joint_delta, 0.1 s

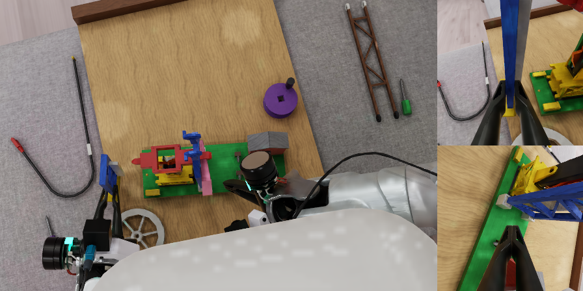R joints -64 -38 104 -11 8 -1 29, 239 -17 80, 42 56 -71, 75 23 62, 0. L joints 12 18 -10 -11 -6 2 7, 261 160 92, 93 -16 -34, -21 -97 -10, 8. Camera 163 17 781, 19 -4 -98, -20 -98 0

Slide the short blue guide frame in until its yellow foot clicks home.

R517512495529505482497500 L488476495511497515504492
